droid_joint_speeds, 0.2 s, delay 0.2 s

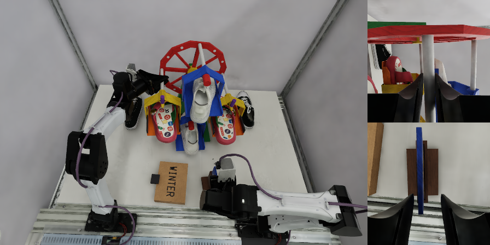R joints 83 67 52 -66 43 72, 113 -121 139, 69 5 -72, 12 -99 5, 39. L joints -7 107 81 25 36 -86, 516 120 318, 74 -68 0, -3 -3 100, 14. Camera -127 33 931, 57 0 -82, 3 -100 3

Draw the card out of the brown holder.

[-0.07, 0.04, -0.06, 0.15, -0.01, -0.10, 0.54, 0.00, 0.00, 0.00, 0.00, 0.00, 0.00, 1.00]
